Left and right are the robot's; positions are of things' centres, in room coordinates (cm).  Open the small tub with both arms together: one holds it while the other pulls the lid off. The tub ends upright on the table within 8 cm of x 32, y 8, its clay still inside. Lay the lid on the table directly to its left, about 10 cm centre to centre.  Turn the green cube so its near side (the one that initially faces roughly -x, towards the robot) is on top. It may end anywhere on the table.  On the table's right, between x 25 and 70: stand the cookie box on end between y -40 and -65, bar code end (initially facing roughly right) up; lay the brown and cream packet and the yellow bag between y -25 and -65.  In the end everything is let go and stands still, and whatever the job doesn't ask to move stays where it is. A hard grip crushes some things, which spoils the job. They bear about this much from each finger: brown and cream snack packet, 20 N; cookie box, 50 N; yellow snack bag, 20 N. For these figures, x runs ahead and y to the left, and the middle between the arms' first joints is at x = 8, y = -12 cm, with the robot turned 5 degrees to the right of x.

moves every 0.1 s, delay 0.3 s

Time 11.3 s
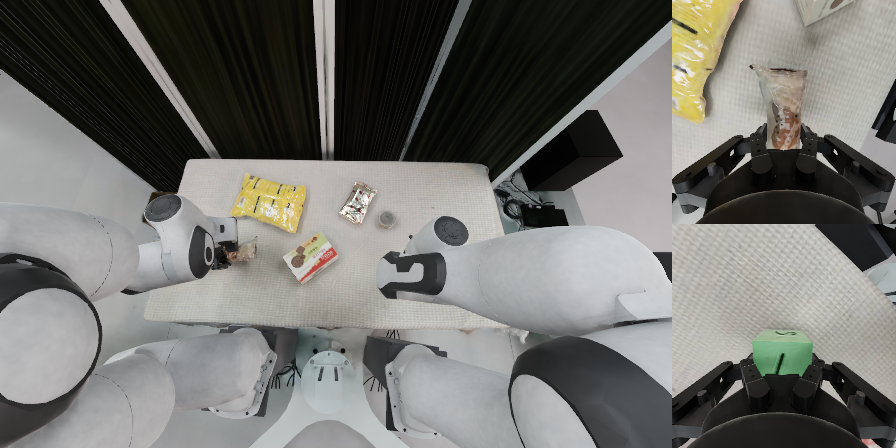C569 R560703293498600501419499442066e559547231 L420697302501600498519498402048e435546235

R498490504 L504492504
R496497502 L503499502
R496500501 L502501502
R496500501 L502501502
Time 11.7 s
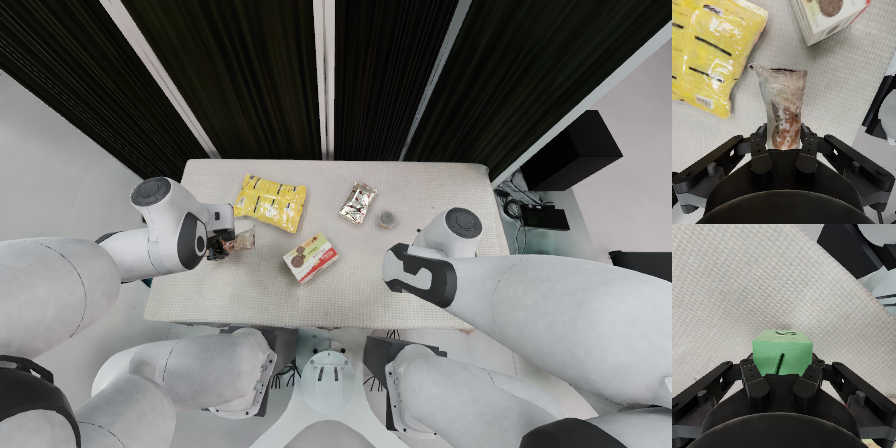C569 R563696294500600502419501441066e557546222 L422688305501600501519501402048e437546222

R496500501 L501501502
R497500501 L499501502
R498500501 L498501502
L498501502
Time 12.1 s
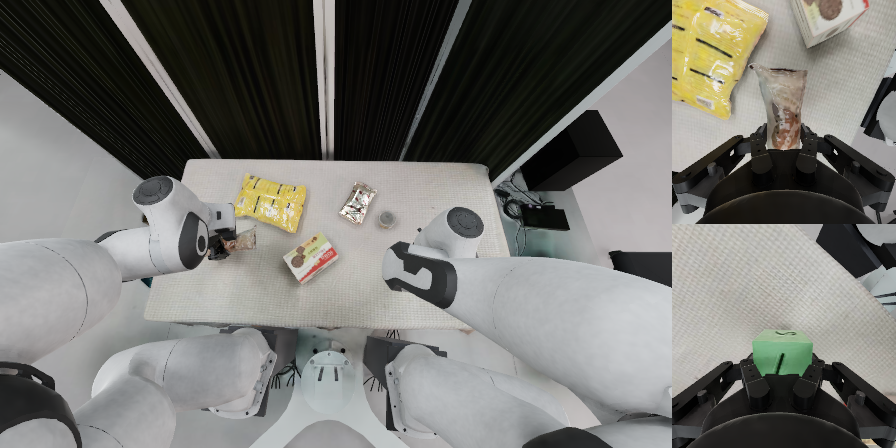C569 R562696294498600502418500442066e557546221 L423688305500600500519500402048e437546222

L498501502
L498501502
L498500501
hold
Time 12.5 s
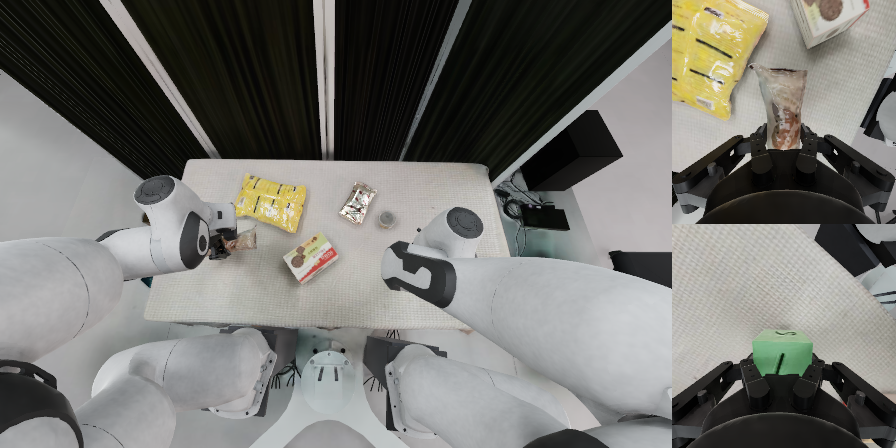C569 R562696294498600502418500442066e557546221 L423688306500600500519500402048e437546222

hold
hold
hold
hold
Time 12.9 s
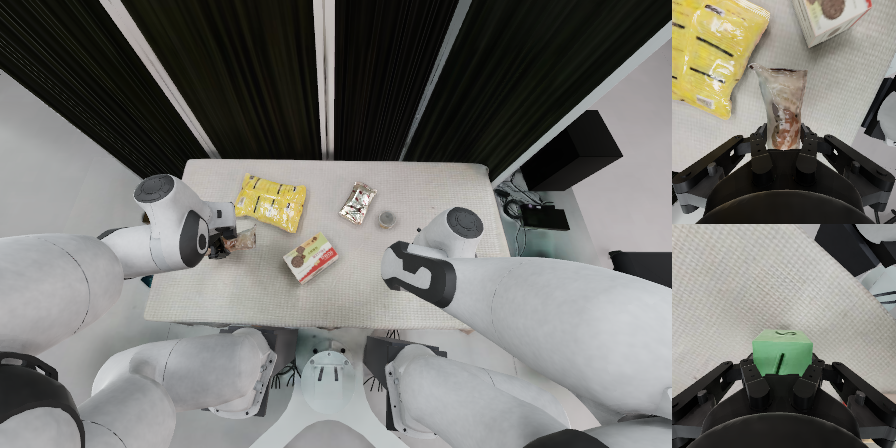C569 R562696294498600502418500442066e557546221 L422688306500600500520500402048e437546223

R507500500496500497490 L514499501
R514499500492501495490 L528499503
R521499499488501492490 L541498505500502500500
R525499500486503491490 L550498506
R526499501486503490490 L554498506
R519501501489503492490 L540498504
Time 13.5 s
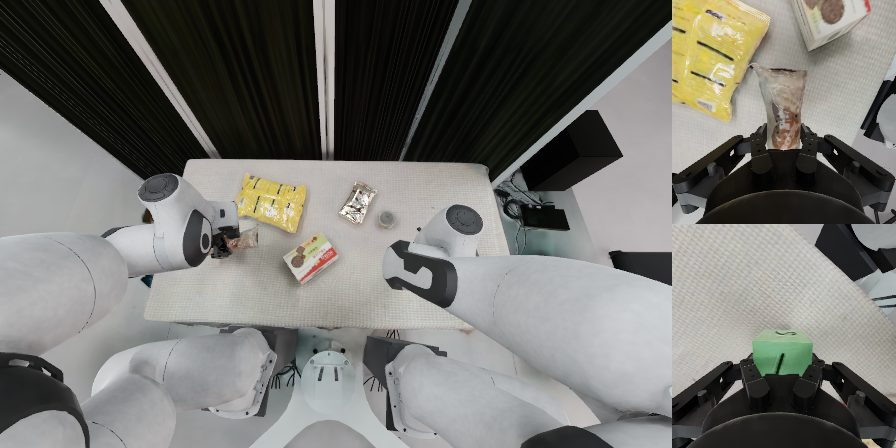C569 R564696294501600497419499441066e557546222 L427688307500600500519500402048e438546223

R518502501489503492490 L540498504500501499500
R519502500487503491490 L541498503
R523502500485503489490 L547498503500501499500
R519502502489503491490 L538499502
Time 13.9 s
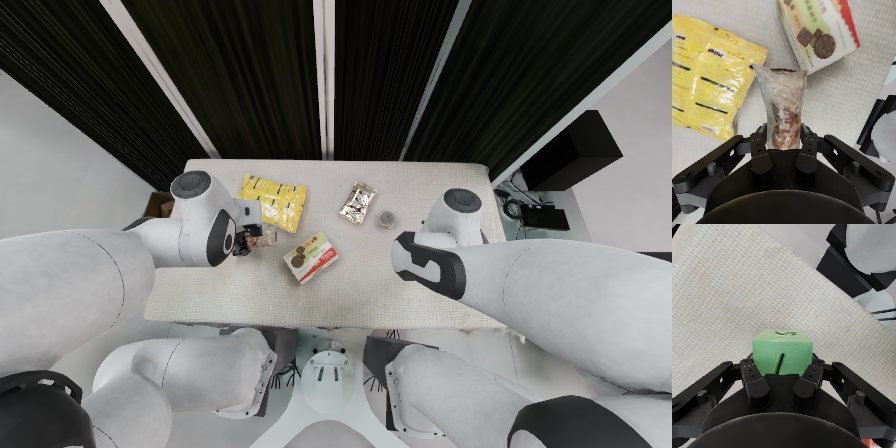C569 R571695293508599486419498442066e557546225 L440688308499600500517500401048e439546224

R520503503489504491490 L540500500500501500500
R521502502488504490490 L542500498
R525502501486503489490 L548500496500501499500
R519502503489503491490 L538500496
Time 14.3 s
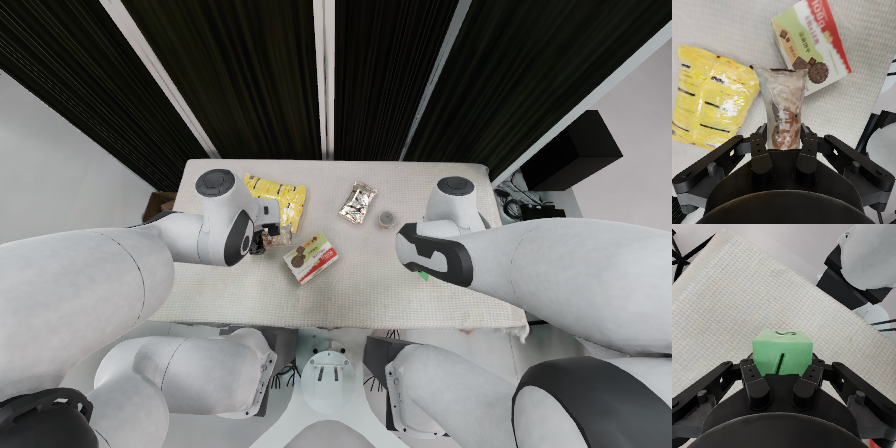C569 R576694293514595474418497443066e560547230 L451687309499600500515500401048e440546224

R520503503489503491490 L539501495
R523502502488503490490 L540501493500501499500
R526501502486503488490 L546501492
R522502504490502490490 L537501493
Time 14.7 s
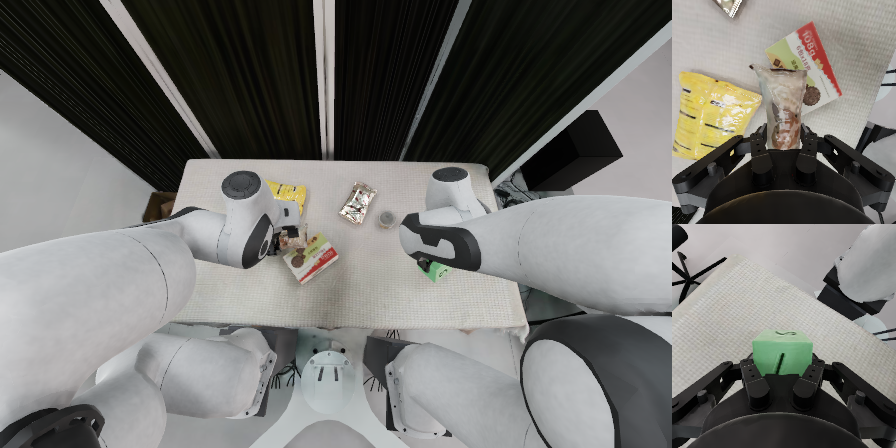C569 R581694292520590462417496445066e564548237 L463687307499600500514500401048e442546225

R523503505490502490490 L539501492500501499500
R526503503488503489490 L540501491499501499500
R529502502487503488490 L546501489500501499500
R524503504490503490490 L537501491
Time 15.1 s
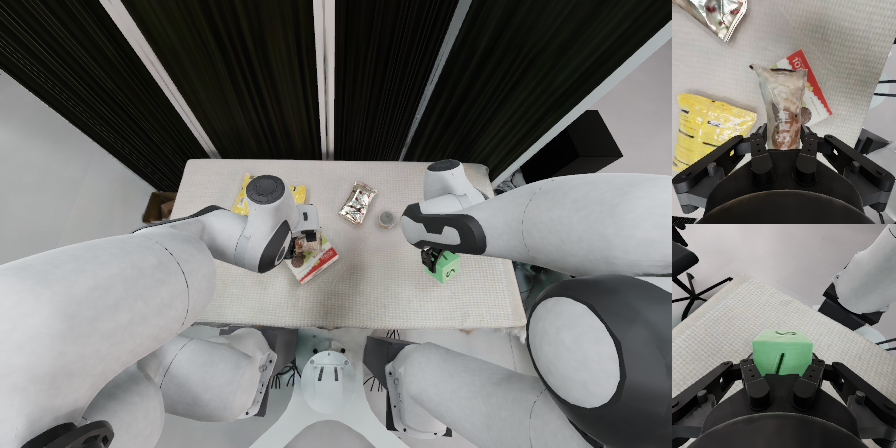C569 R586693291526583452416495446066e568550243 L474688305499600500512500401048e443546226

R525504505490502490490 L538501490500501500500
R526503504489502488490 L540502489
R529501504487502487490 L545502487499501499500
R523502505490502489490 L536501489
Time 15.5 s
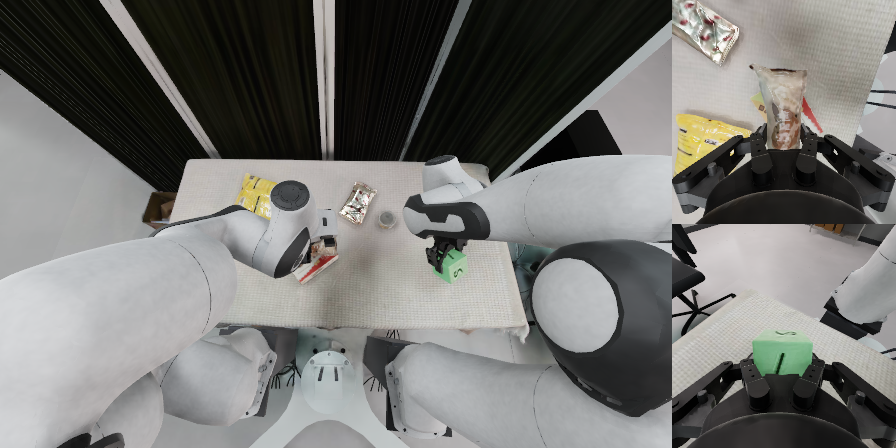C569 R591693290530575441415494448066e572553250 L485688302499600500510500400048e445546227

R524503506490501488490 L537502488
R526502505489501487490 L538502487499500499500
R529501505487501486490 L544502485500501500500
R524502506491500488490 L535501488
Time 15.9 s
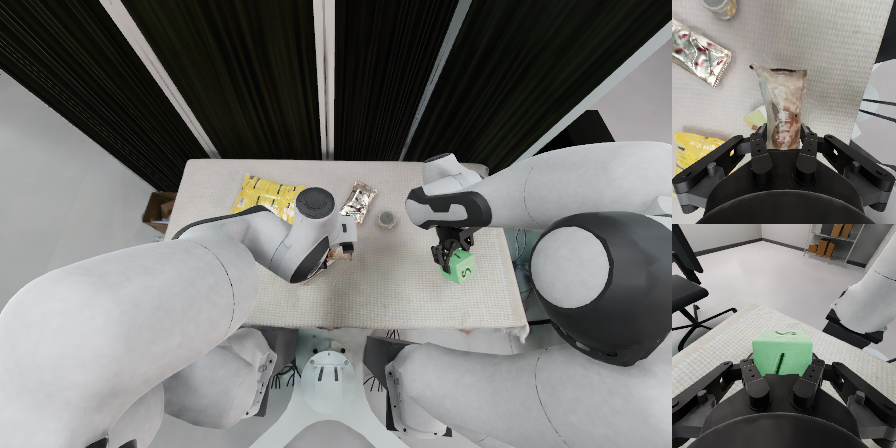C569 R597692289534565432414493450066e576557257 L496688298500600500508500400048e447546229

R525503507491500488490 L536501488
R526502506489500487490 L537502488500501500500
R529500505487500485490 L541502487
R524502506491500487490 L533502490
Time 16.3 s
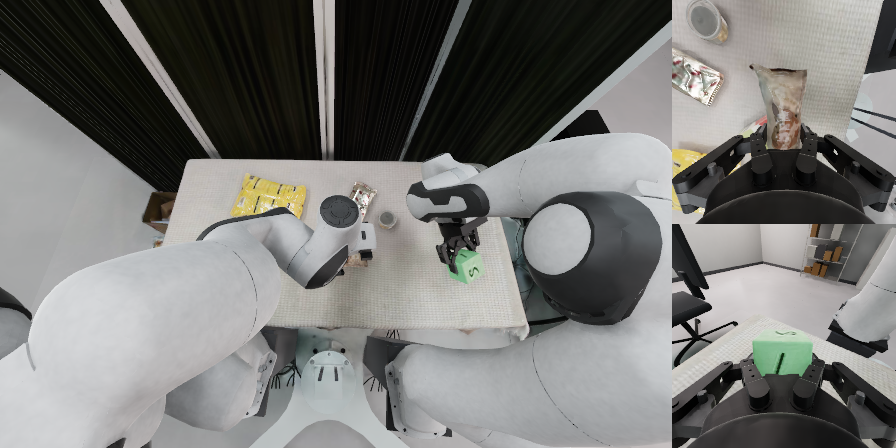C569 R602692289537554425413493451066e579562264 L508688293500600500507500400048e450547232

R524503506490500487490 L534502490500502501500
R526502506489500486490 L536503490
R528501506488500485490 L542503488500502501500
R524502507491499487490 L533503491
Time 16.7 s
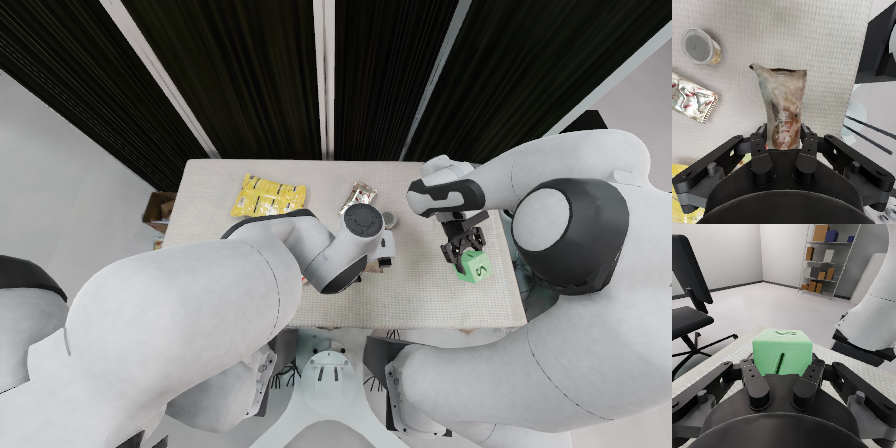C569 R607691288540542419412493453066e581568271 L518688289501600499506499400048e452547235

R523507507492499488490 L535503490500502501500
R523509507491499488490 L536503490
R525511506490498487490 L542503488501502501500
R522510506493498488490 L534503490
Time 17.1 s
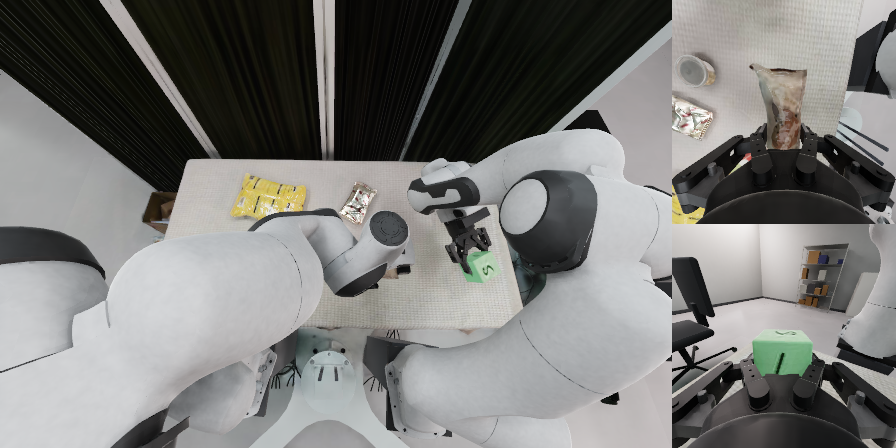C569 R612691288542530414411494455066e583574277 L529688285501600499504499400048e456548240

R517517506496498490490 L535503489
R512521507498498492490 L537504489500502501500
R510524507500497493490 L542504488
R510518507500497493490 L534504491
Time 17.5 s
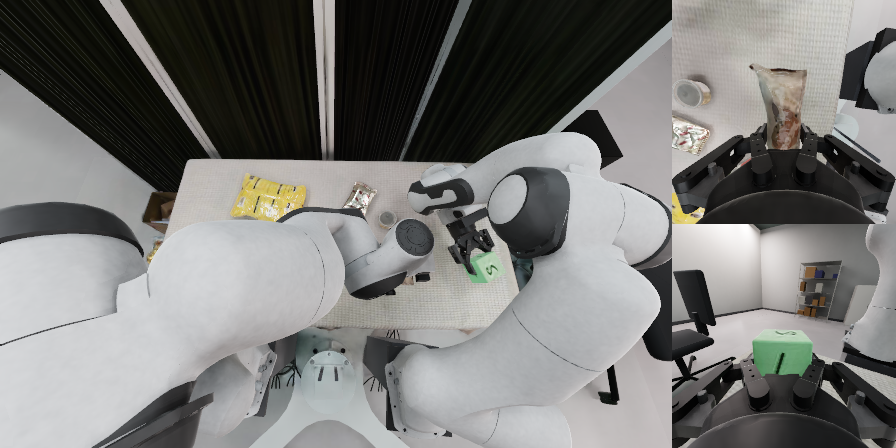C569 R616694288542520412411494456066e584581282 L540689281501600499502499400048e459550245

R510517507501497493490 L534511491501502501500
R510516507501497493490 L535517492
R510514507502497494490 L533519493
R510511506502497494490 L526530496
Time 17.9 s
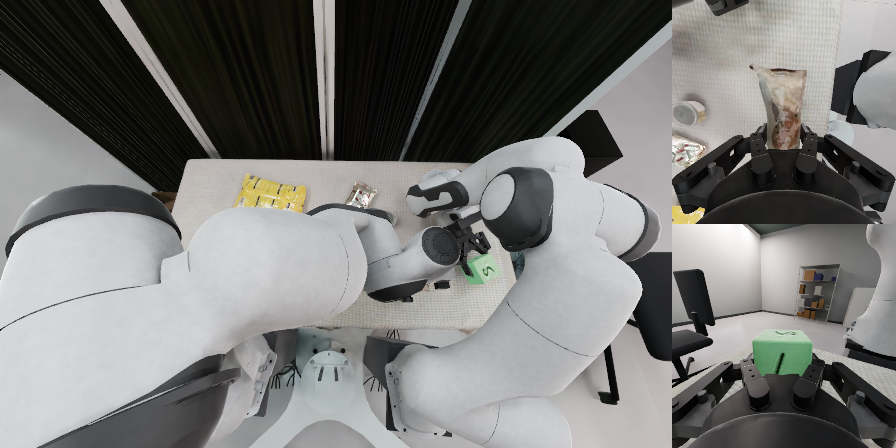C569 R616700288542518411410494456066e585586285 L551689277501600499501499400048e464553250

R510508506502497494490 L517537500
R510506506502497494490 L510539503
R510504506503497494490 L507530505
R510504506503497494490 L506526505
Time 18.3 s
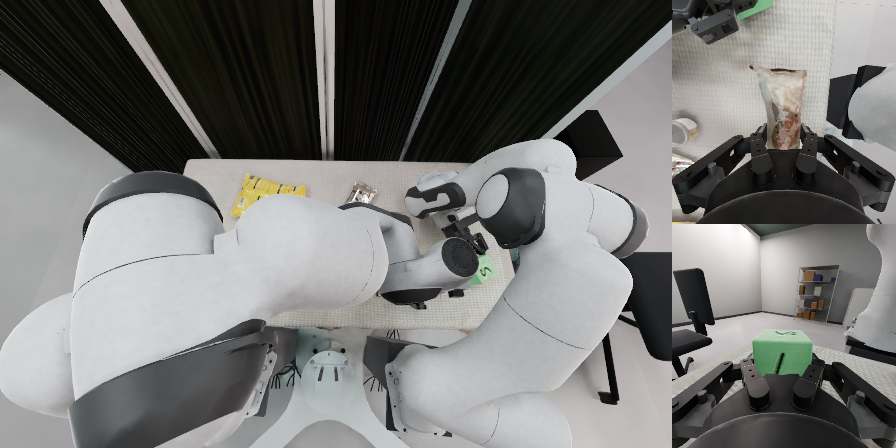C569 R616702288542518411410494456066e585588286 L558695273500600499500499400048e470557256

R510504505502497494490 L505521506503501499500
R508504504502497495490 L505519505503502499500
R505504502501498497490 L504517504503501499500
R502503501 L504513504503501499500
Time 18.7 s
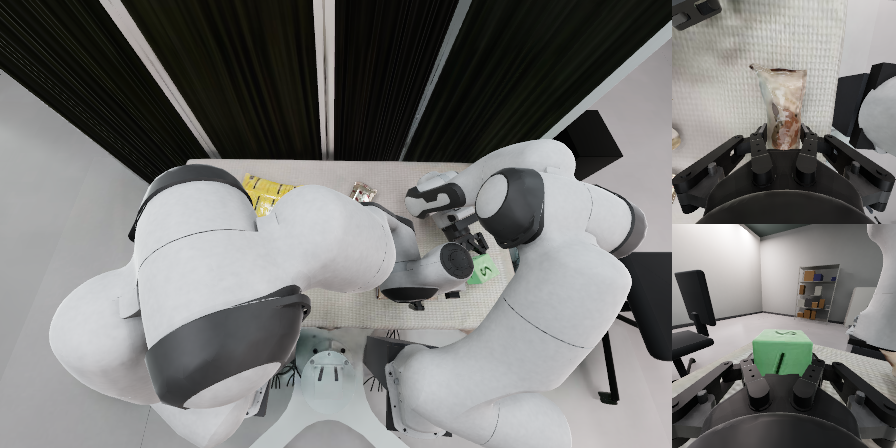C569 R618702289544517412411497455066e585589286 L559703273499600497500497400048e475561261

L504512505503501499500
L504511505503501499500
L504512505503501499500
L504513505503501498500
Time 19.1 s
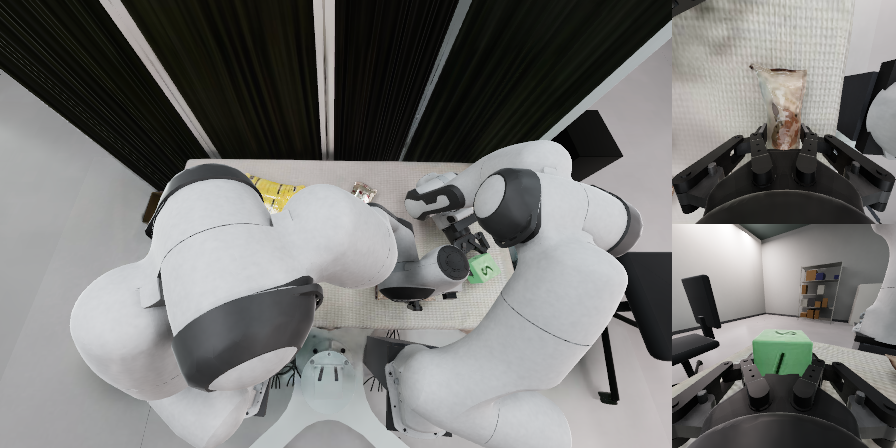C569 R619704289546517413411500454066e585590287 L559707273499600497500497400048e477563263

L504512504503501498500
L503510504503501499500
L503507504503501499500
L504504505504501499500
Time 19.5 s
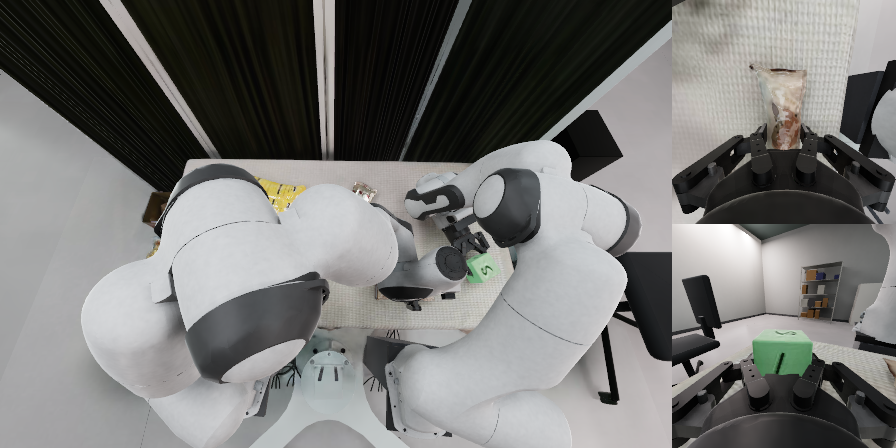C569 R619704289546517413411500454066e585590287 L559709273499600497500497400048e478565264

L504503505504501499500
L504502505504501499500
L503502505503501499500
L502502503
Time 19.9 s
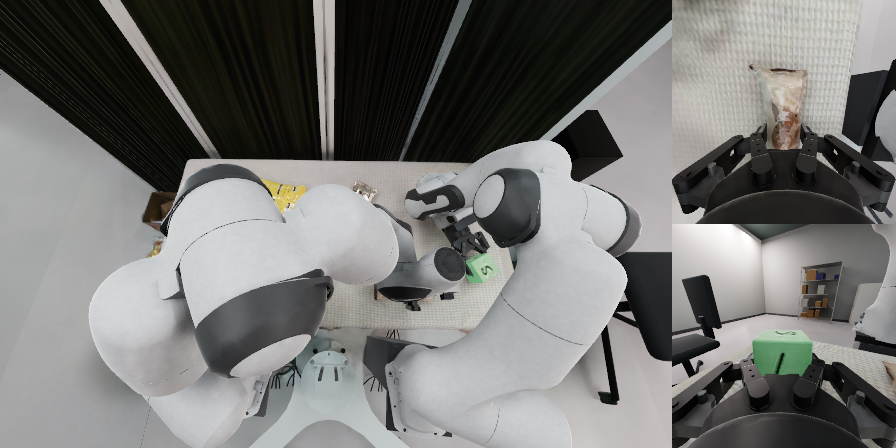C569 R619704289546517413411500454066e585590287 L559710273499600497500497400048e479566264

L501502502
hold
hold
hold
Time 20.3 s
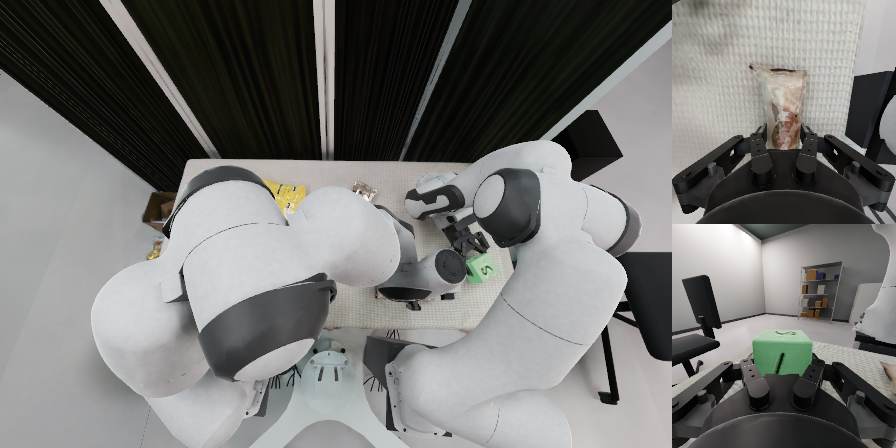C569 R619704289546517413411500454066e585590287 L560711274499600500499500400048e480566264

hold
R500499500500500500519 L500500500500500500524
R500499500500500500519 L500500500500500500524
R500499500500500500519 L500500500500500500521
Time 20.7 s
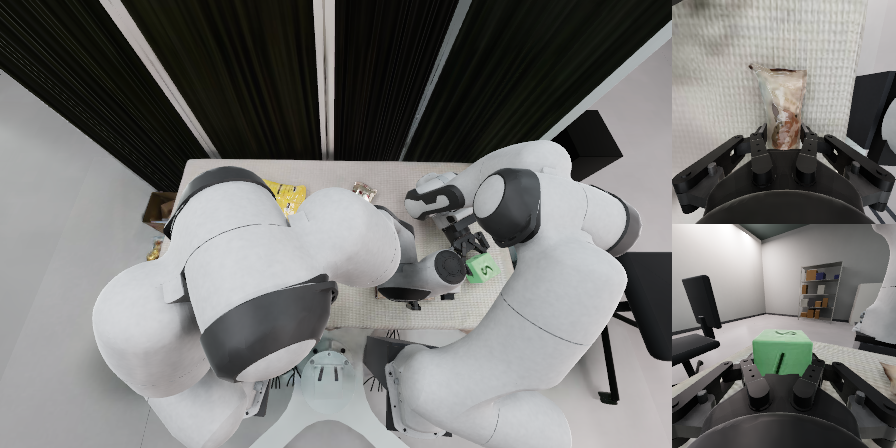C569 R619704289546517413411500454066e585590287 L560711275499600500499500400048e480566264

R500499500500500500513 L500500500500500500513
L500500500500500500505
hold
hold
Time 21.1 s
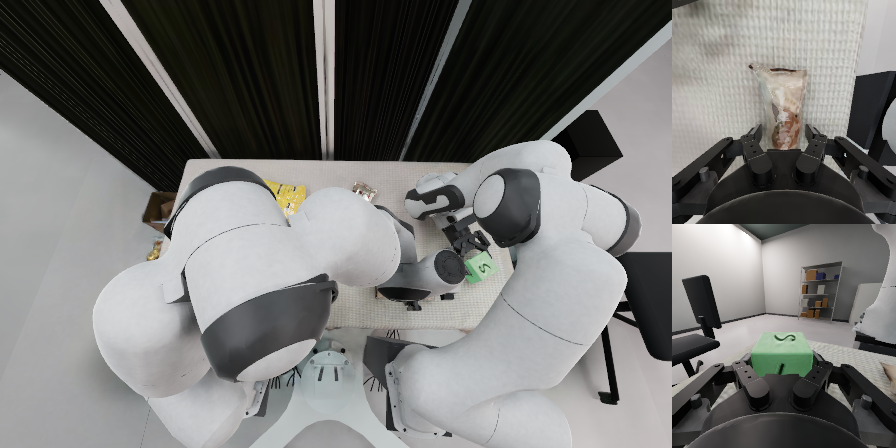C569 R619704289546517413411500454085e585590287 L560711275499600500499500400072e480566264

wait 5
R494491509 L500485500
R488482519 L500470500
R484470529502497505500 L499447500500498501500
R479462535503495510500 L496427499499496502500
R478462530505494514500 L481427500499494504500
R479464523505493516500 L467435501499493505500
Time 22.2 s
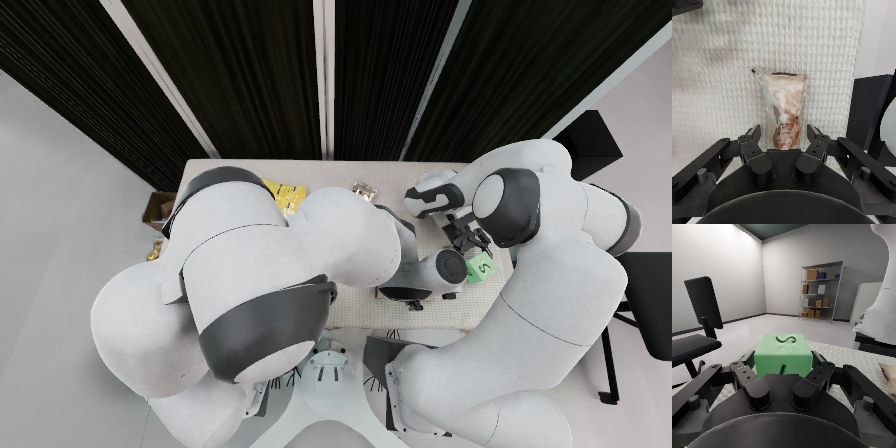C569 R618701293548518414412500452085e583587286 L562707275501600500500500400072e478563261

R481470514505494516500 L457450501498492506500
R480481506505494516500 L446471499498492506500
R479489502506494516500 L439486499497493505500
R477494500506493516500 L435495498497493505500
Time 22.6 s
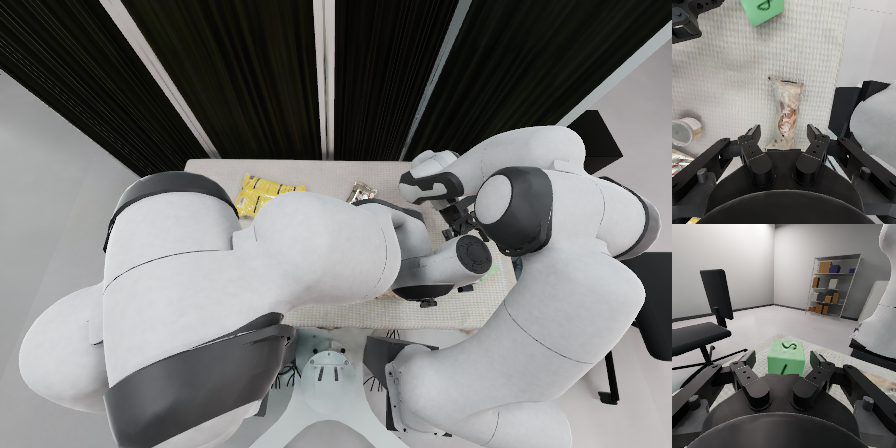C569 R613689303552528419418492444085e580579281 L560688277498600500510500400072e470556254

R482496498505495513500 L445498496497496504500
R480497497505495513500 L446498497498496504500
R477499498505495514500 L446497497498495503500
R473500499506495515500 L442498498498494503500
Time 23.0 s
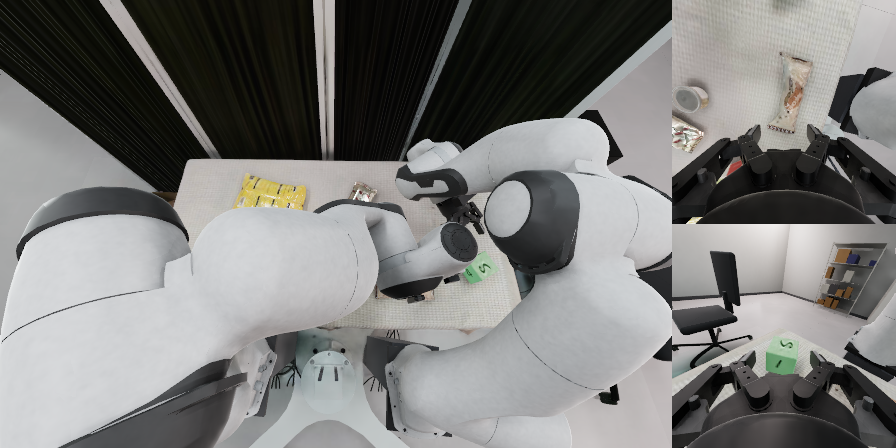C569 R608686306554539426424485436085e577572275 L546686279494600498519499402072e463551247

R477499498505496512500 L450497499499496503500
R476499499505496513500 L448497500499496503500
R474499499505495514500 L447498500499495503500
R471500500505494515500 L442499500498494503500
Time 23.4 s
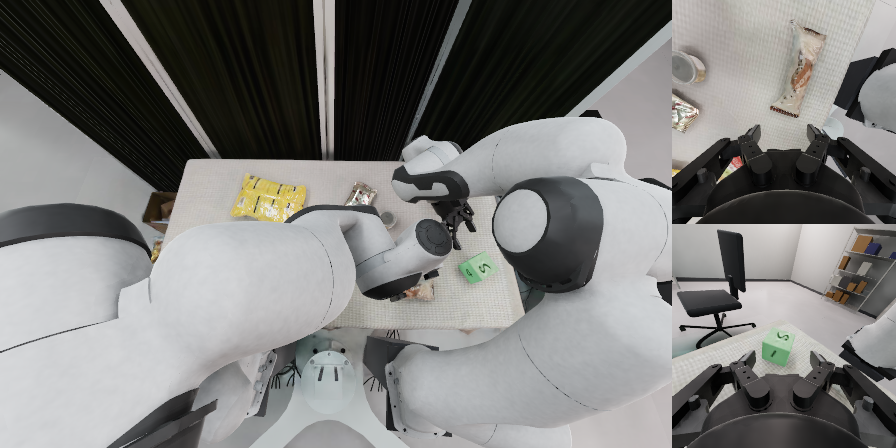C569 R602686307554549432431479431085e575566271 L534687279491600496525498403072e458549242

R476499499504495512500 L450498500498495502500
R476499499505495512500 L448498500498495502500
R474500499505495514500 L447498499499495502500
R471500500506494515500 L442499499498494503500
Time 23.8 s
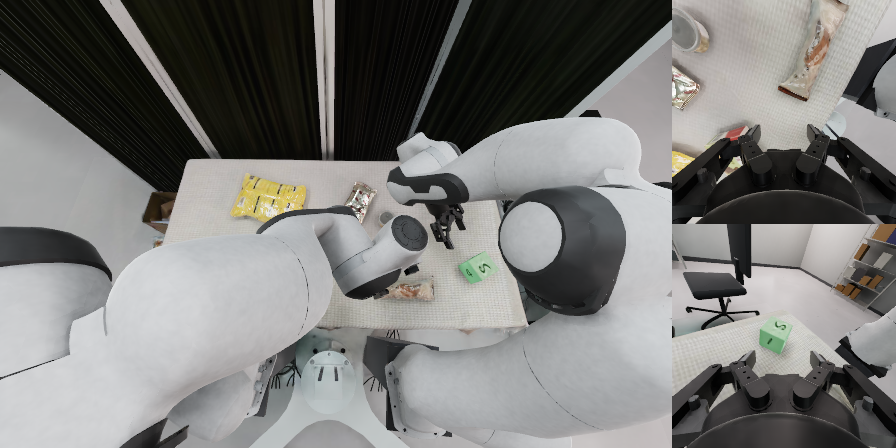C569 R595686308553558438439475425085e573562266 L523687281489599495531498405072e454548237

R477499499504496512500 L451499498498495502500
R476498499505495512500 L449499498498495502500
R474499500505495514500 L448499498498494502500
R471500500505494515500 L443499499498494503500
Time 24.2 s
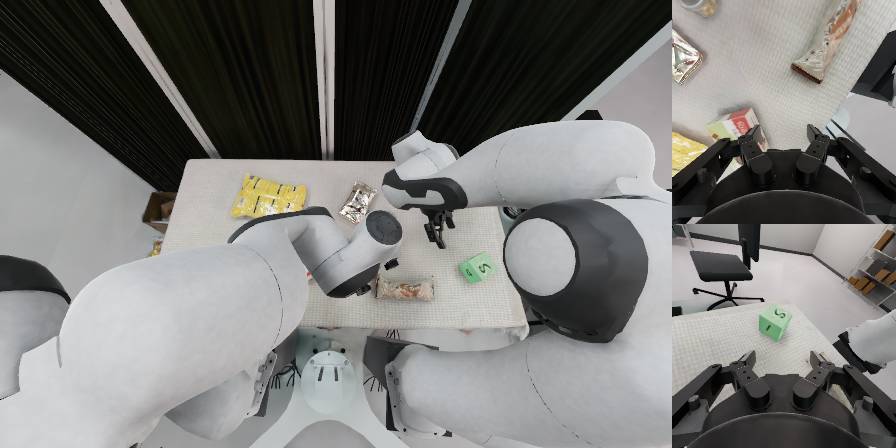C569 R588686309550567445447473420085e571559261 L510688283487599494537499407072e451547232

R477499499504495512500 L452498498498495502500
R477499499505495512500 L450498497498495502500
R475500500505494514500 L449499497497494502500
R472500501505494515500 L443500497497493502500
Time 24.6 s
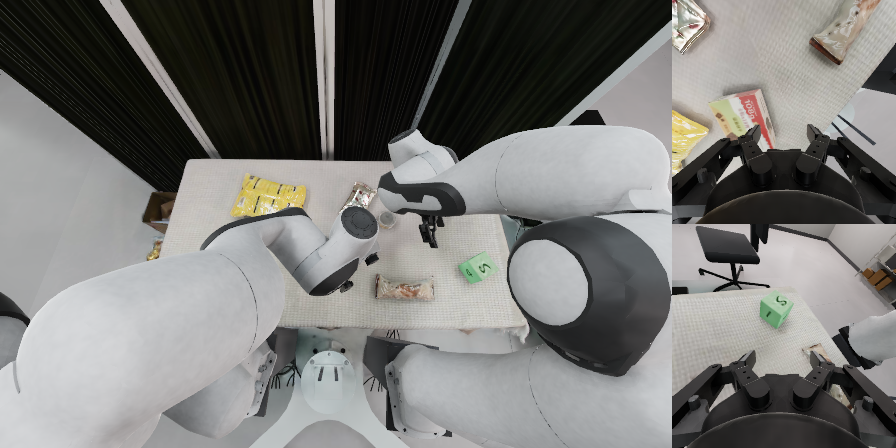C569 R581686310545575451456471415085e569556256 L498689284485599492544500410072e447546229

R477499500504495512500 L452499497497495502500
R476498500505495512500 L451499497498495502500
R474499500505494513500 L449500497498495502500
R471500500506493515500 L444500498498494503500
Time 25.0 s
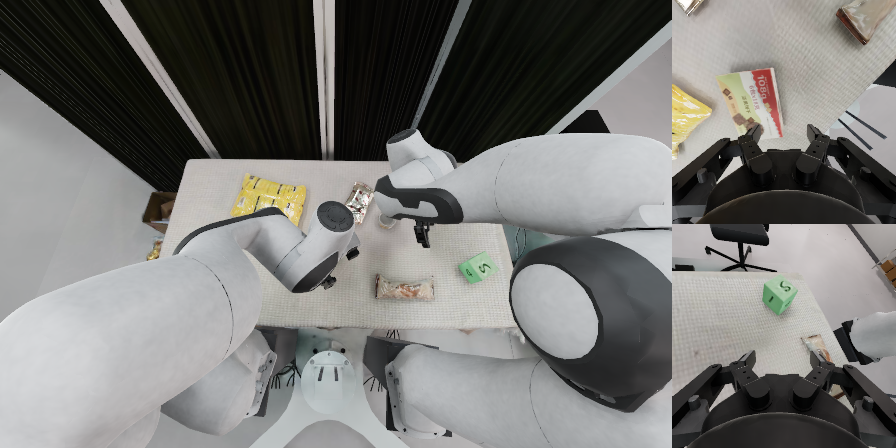C569 R574686311539582458466470411085e567553251 L486690286483598490550500413072e445546225

R478499499504495512500 L452500497498496503500
R472500500506493514500 L454500496498497503500
R465501501507491517500 L456500496498497503500
R457502501508489520500 L465499495498498502500
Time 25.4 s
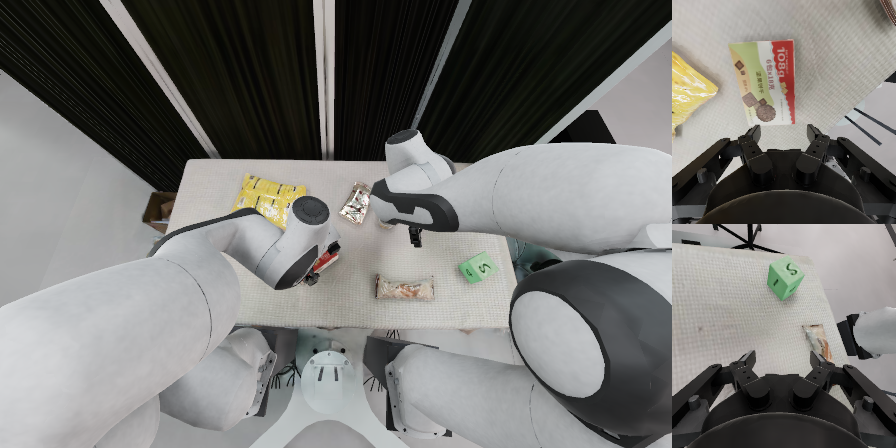C569 R567686312532588465476471407085e564551247 L475690288482598488556500417072e443546223

R455501501509488521500 L474499494
R454501500509488522500 L482498493
R455502500510487522500 L487498492
R455502500510487522500 L488498492
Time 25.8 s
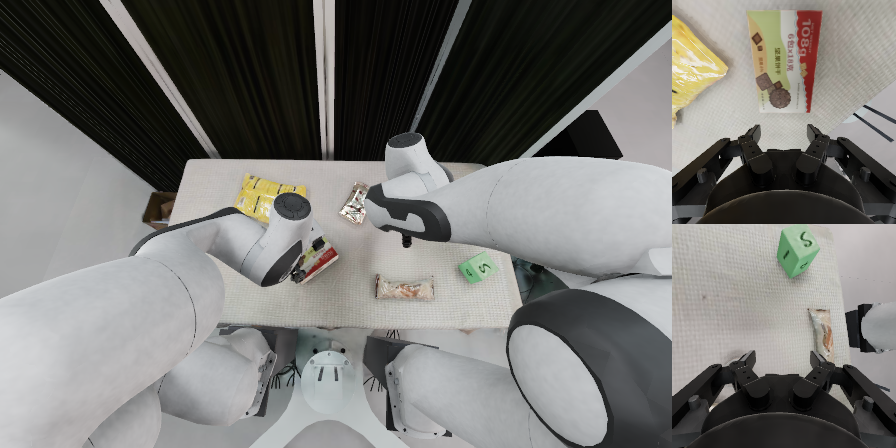C569 R555688313518595474491475404085e561549242 L467691289481597487560501420072e442546221

R457503500509487520500 L488498492
R467502500507491514500 L489498493
R470502500506492512500 L492498496
R473501501505493512500 L496499498
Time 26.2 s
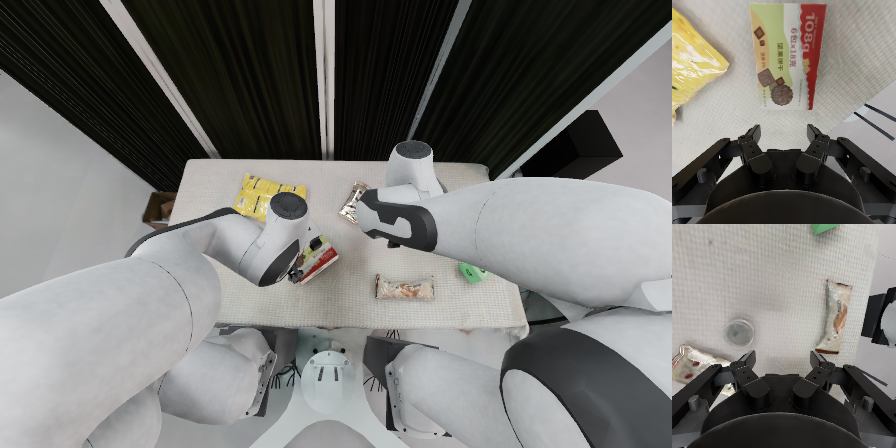C569 R542689314498599484509485402085e558548237 L466691288481597486559500419072e442546220

R474501501505494511500
R477501501504495510500 L502500499
R480501501504496508500 L503501499
R482501501503496507500 L503501499
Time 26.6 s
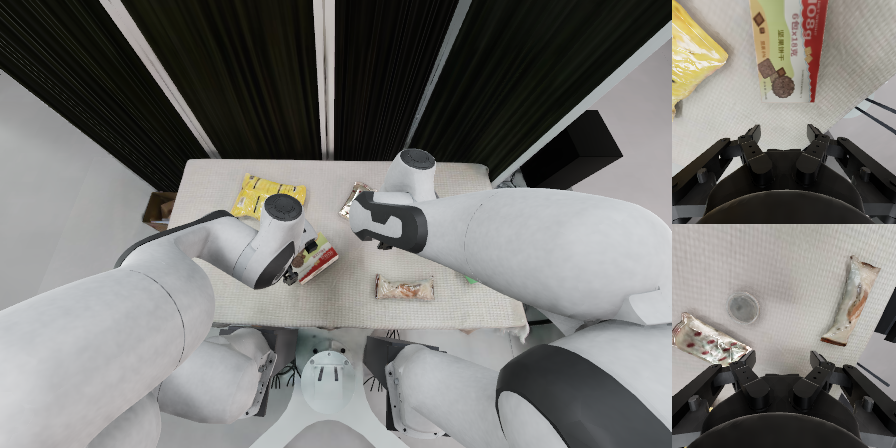C569 R534689314488599489518492402085e557548236 L463690287480597486558500419072e442547218

R483501501503497506500 L503501500
R483501501503497506500 L503501499
R482501501502497506500 L503501500
R484501500502498506500 L503501500
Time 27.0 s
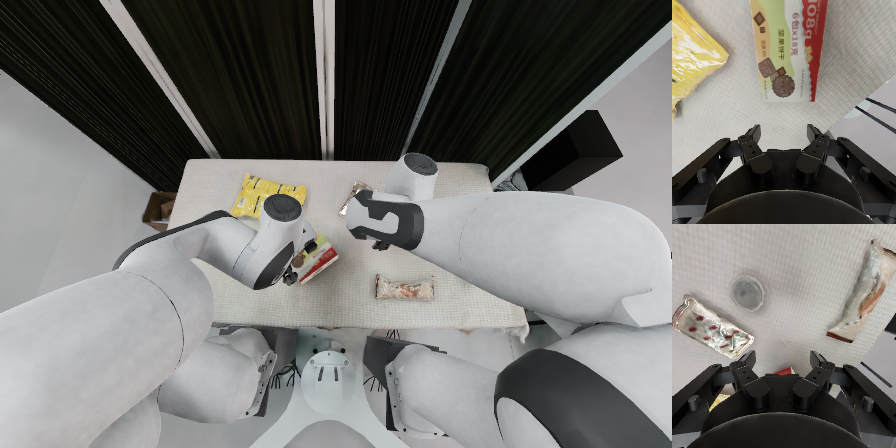C569 R530689314483598492523496403085e557548235 L463690287480597486558500419072e442547217

R487501501501499505500 L502501500
R490502501501500504500 L502501500
R491502501
R491502501
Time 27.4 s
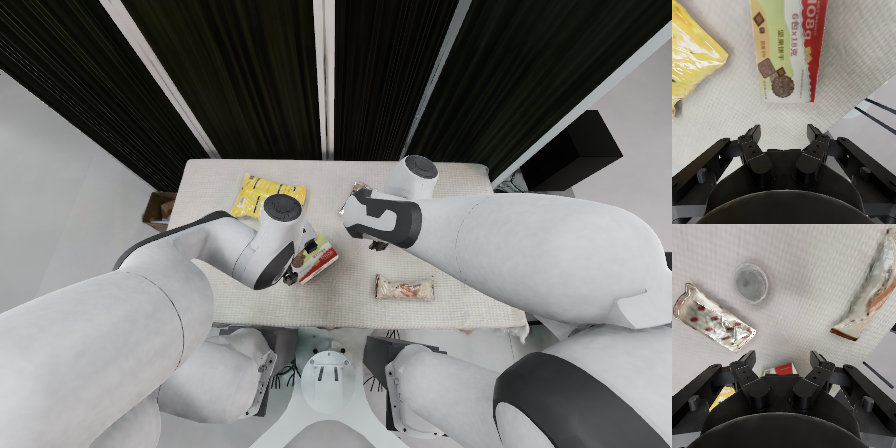C569 R528689314479597493526499403085e556548235 L463690287480597486559500419072e442547217

R491501501
R493501501
R495502501
R497502501
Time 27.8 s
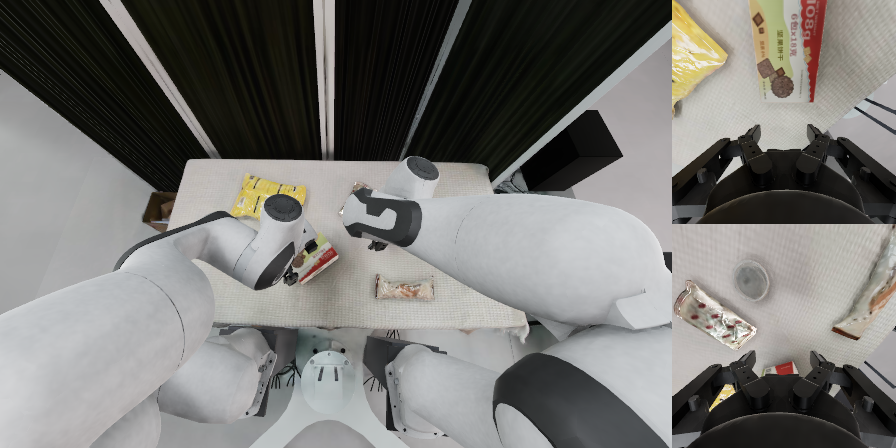C569 R527689314477597494526500403085e556548235 L463690286480597486559500419072e442547217

R499502501
hold
hold
hold
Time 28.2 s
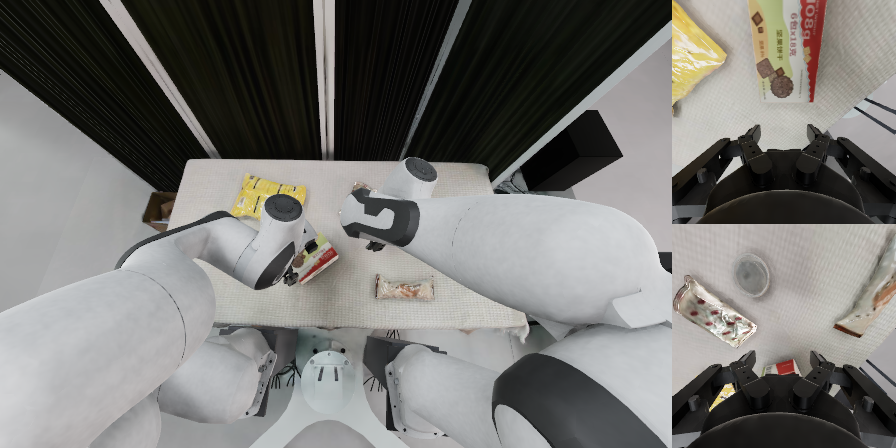C569 R526690314476597494526500403085e556548236 L463690286480597485559500419072e442547218

R500499502
R500498502
R500499502
hold
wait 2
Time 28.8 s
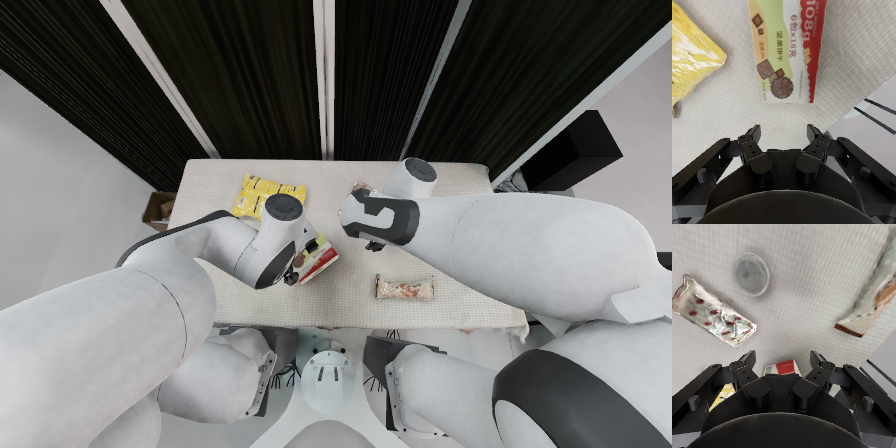C569 R525690314476597494526500403085e556548236 L464690287480597485559500419072e442547218

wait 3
L500512500500500500483
L500524501501500499483
L500537501501500499486
L498546500501500500494
